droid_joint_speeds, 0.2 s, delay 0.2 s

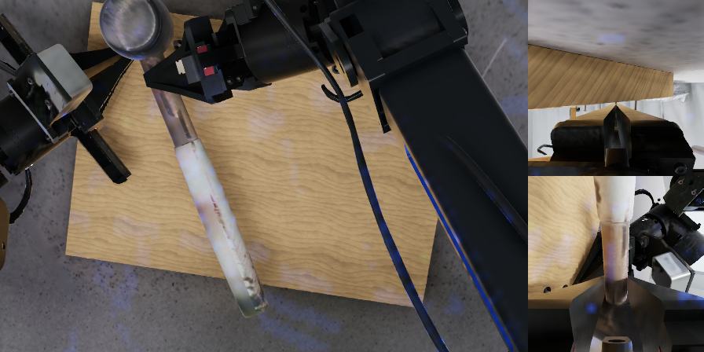R joints 24 150 116 -34 -63 20, 424 109 101, -23 88 -41, -13 39 91, 20. L joints 4 139 53 52 52 28, 447 147 40, 56 -75 -35, 80 60 -1, 1. Camera 428 4 708, -14 5 -99, -2 -100 -5

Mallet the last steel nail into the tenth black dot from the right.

[0.00, 0.02, 0.01, 0.02, 0.00, -0.01, 1.00, 0.03, -0.01, -0.01, -0.01, 0.02, 0.02, 0.90]
